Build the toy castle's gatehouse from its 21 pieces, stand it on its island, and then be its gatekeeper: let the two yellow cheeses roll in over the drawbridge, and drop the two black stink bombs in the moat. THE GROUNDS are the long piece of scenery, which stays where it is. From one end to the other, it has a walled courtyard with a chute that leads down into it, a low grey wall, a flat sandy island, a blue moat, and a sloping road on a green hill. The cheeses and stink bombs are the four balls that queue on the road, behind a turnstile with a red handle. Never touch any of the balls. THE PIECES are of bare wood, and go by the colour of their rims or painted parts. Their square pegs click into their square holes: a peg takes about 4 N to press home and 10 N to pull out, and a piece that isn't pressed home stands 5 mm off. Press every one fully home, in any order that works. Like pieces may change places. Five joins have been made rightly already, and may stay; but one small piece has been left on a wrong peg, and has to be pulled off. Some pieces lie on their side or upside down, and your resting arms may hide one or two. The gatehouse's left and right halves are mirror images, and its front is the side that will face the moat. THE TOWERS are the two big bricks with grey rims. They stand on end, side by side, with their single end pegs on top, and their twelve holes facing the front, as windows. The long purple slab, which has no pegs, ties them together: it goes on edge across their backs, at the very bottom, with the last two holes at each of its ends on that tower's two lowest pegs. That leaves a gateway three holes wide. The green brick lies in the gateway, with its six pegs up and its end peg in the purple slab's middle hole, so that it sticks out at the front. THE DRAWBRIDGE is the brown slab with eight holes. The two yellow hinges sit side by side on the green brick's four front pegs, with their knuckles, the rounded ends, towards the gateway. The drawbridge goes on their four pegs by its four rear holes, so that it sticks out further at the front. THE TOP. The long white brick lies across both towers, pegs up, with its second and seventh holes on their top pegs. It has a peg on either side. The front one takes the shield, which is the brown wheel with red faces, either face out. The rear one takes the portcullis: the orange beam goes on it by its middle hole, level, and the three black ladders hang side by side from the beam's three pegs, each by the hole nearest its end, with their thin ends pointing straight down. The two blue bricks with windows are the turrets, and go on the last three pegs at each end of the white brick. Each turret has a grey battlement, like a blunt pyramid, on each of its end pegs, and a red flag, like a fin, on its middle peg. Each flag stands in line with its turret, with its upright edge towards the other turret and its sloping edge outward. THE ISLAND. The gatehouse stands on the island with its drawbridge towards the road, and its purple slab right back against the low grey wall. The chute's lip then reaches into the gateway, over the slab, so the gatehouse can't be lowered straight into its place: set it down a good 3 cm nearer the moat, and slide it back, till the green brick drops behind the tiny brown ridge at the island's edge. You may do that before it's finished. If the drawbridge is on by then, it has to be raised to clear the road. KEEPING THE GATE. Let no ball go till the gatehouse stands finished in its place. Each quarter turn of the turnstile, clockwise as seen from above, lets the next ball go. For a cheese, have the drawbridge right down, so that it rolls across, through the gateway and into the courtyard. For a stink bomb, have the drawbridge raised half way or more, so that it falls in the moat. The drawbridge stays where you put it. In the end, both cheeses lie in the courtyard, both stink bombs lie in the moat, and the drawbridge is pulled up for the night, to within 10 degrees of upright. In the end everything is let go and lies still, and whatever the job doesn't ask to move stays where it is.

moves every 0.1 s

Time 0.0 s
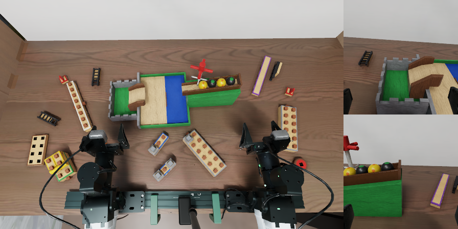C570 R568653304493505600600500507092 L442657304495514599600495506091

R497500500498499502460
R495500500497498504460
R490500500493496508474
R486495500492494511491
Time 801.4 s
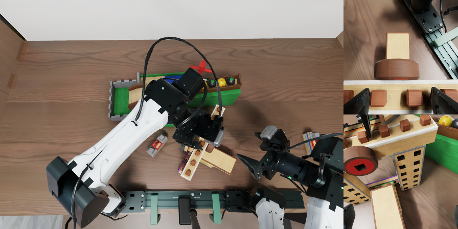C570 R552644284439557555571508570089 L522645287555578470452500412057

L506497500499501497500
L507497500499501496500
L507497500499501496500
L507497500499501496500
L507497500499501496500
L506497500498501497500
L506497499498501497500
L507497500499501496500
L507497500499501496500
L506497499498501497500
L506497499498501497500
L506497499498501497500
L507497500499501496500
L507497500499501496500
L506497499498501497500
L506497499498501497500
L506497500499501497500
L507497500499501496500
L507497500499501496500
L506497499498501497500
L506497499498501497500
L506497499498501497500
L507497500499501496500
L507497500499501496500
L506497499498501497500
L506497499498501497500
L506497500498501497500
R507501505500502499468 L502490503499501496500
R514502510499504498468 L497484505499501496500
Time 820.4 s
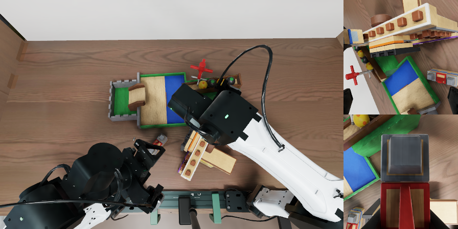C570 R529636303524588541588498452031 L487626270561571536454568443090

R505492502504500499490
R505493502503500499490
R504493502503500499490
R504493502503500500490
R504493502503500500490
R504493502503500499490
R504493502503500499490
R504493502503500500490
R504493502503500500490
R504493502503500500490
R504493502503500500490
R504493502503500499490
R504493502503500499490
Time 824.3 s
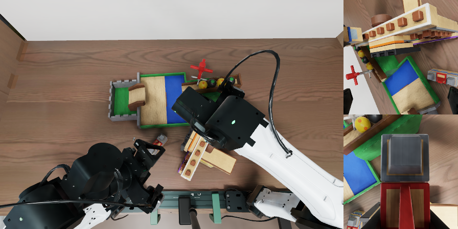C570 R531636303523587545588501453031 L487626270561571536454568443090

R500505499
R500505499
R500505499
R500505499
R500505499
R500504499
R500503500
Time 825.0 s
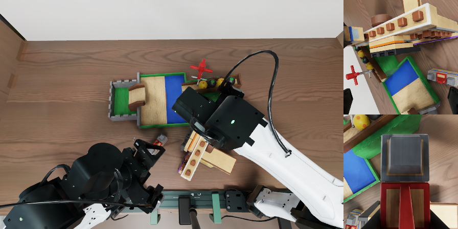C570 R531637303522587543588501453031 L487626270561571536454568443090

hold
hold
hold
R501503501500501499490
R501505502501502499490
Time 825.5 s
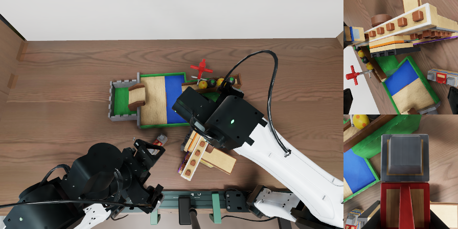C570 R531638303522587543588500453031 L487626270561571536454568443090

R501504502
R501502502
R501500502
R501500502
R501500502
R501500502
R501500502
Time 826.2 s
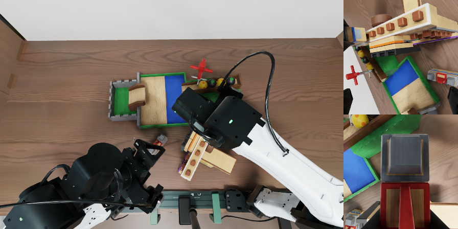C570 R531638303523587543588500453031 L487626270561571536454568443090

R501500502
hold
hold
hold
hold
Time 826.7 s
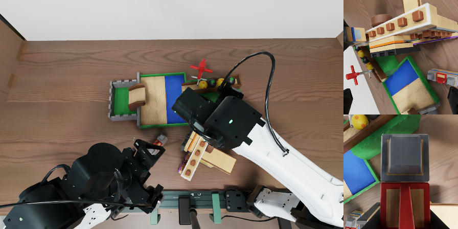C570 R531638304523587543588501452031 L487626270561571536454568443090

R499501502
R499501502
R499502501
R499502501
R499502501
R499502501
R499502500
R499502500
R499502500
R499502500
R499502500
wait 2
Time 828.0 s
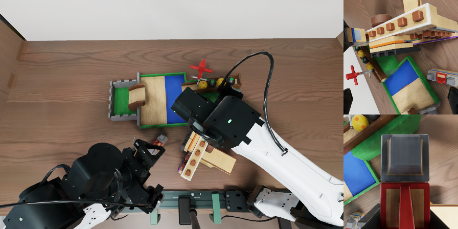C570 R531638304524587544587501452031 L487626270561571536454568443090

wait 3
R500501500499499499490
R499502501
R499502501
R499502500
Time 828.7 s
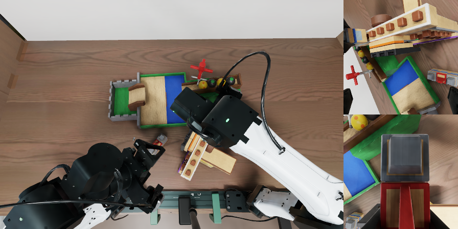C570 R530639304524587543587500452031 L487626270561571536454568443090

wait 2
R500503501
R500505501499499499490
R499508501498500498490
R499511501498500498490
R498509502
R499507501
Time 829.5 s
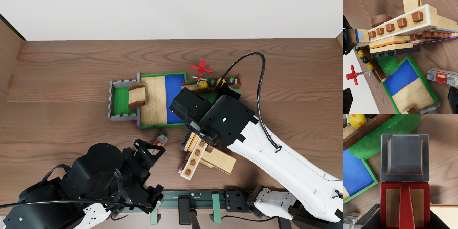C570 R530640304525587542588498452031 L487626270561571536454568443090

R499507501
R499507501
R500507501
R499506501
R500507501
R499507501
R500506501
R500514500498500499490
R500521498497500499490
R500530494492501497490
R500539491485502495490
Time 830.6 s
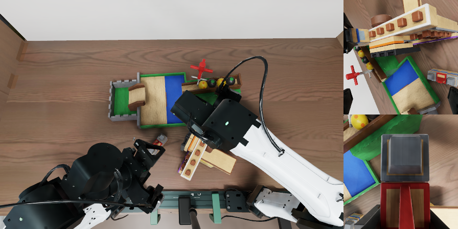C570 R530641304524586544588500452031 L487626270561571536454568443090

R500544490481502494490
R500546487479502494490
R501544488479502498490
R501543488478502501490
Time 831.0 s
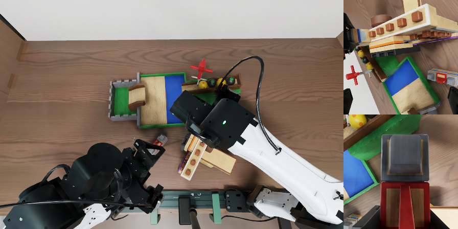C570 R531642304525587544588499452031 L487626270561571536454568443090

R500542487483502499490
R499543486487502496490
R497543486485502492490
R497543488482503488490
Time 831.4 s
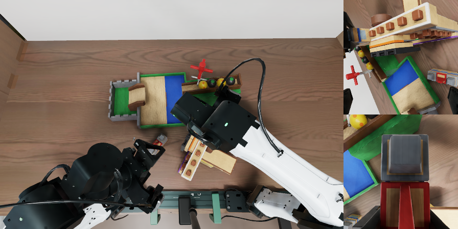C570 R530642304525586545588499452031 L487626270561571536454568443090

R498542490477503491490
R499542490474503495490
R503542488477503500490
R504543485480502505490
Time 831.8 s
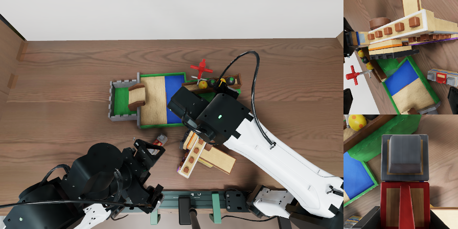C570 R530641305526587542587498450031 L487626270561571536454568443090

R502543482482501497490
R497544482484501488490
R496543484482501491490
R499542487481501496490
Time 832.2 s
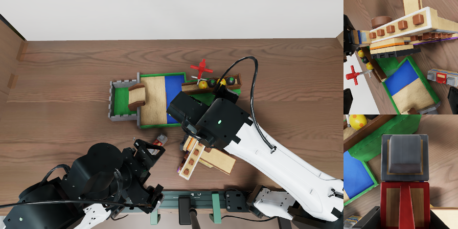C570 R530642304527586544587498451031 L487626270561571536454568443090

R502528492486501499490
R502514495492500501490
R501505497496499501490
R501500500499499501490
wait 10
R501500500
R500498500500500500490
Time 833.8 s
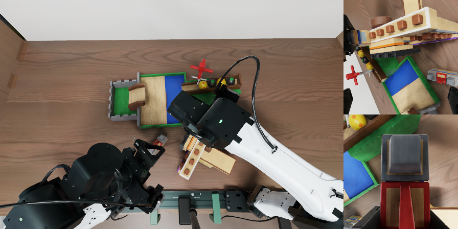C570 R530642304526586544587498451031 L487626270561571536454568443090

R500498500500500500527
R500498500500500500527
R500498500500500500517
hold
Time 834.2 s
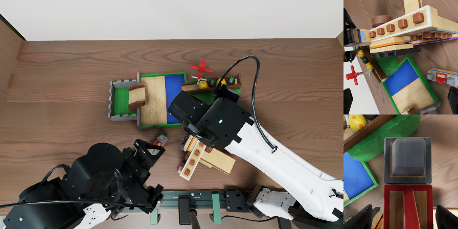C570 R530641305527586544587498451056 L487626270561571536454568443090

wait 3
R499498501
R499498501
R499498501
R499498501
R499498500
R499498500
R499498500
R499498501
R499498501
R499498500
R499498500
R499498500
R499498501
R499498501
R499498500
R499498500
R499498500
R499498501
R499498501
R499498500
R499498500
R499498500
R499498500
R499498501
R497491497
R495484493
R496475494504499504500 L501495501500498498460
R495469496507498507500 L501490502500496496460
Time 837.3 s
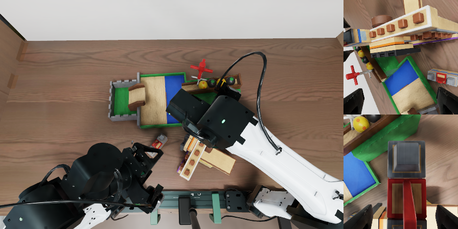C570 R529636304526586545587500451057 L487626270561570536455569443060

R503462496510498509500 L502486505498492494460
R509454495512497510500 L503484507496489492468
R512457494511496509500 L503487507496489493481
R519460492510495508500 L505490508494487493495
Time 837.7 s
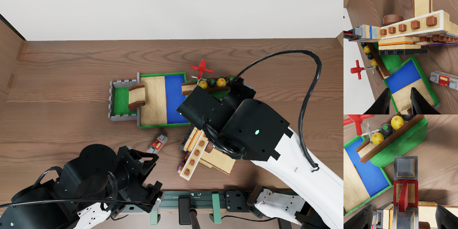C570 R531624303516583554587514453057 L487622271563567539464570438020

R525465491507494506500 L506493510493486494500
R530465490507493506500 L506493512492484493500
R522474492505494504500 L504495510494487495500
R524485487501492503500 L504496510494486495500
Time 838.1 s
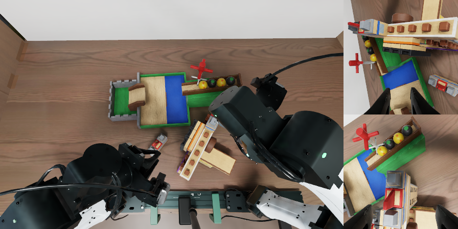C570 R540614300510578561587523457057 L489620273562566542476567430020

R529494485498490501500 L505496511493486494500
R536497480496488501500 L506496513492484494500
R524500483496489500500 L505496510494487495500
R515517484492487499500 L505497510494487495500
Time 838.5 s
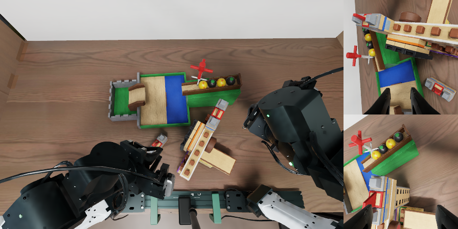C570 R552611296505578562588525460057 L490620275560566545487563424020

R512534486487487497500 L505496511494485494500
R515542484485486497500 L507496512493483493500
R507529487489487500500 L505497510495487495500
R501532489489488501500 L505498510495486495500
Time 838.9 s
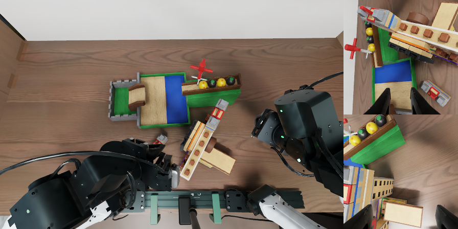C570 R558620293505585553591518463057 L492619277558566547499559419020

R499539492487489502500 L506497510495485494500
R501548491484491502500 L508498511494484493500
R498536492488492503500 L505498510495486494500
R496536492488493504500 L505498510495486494500
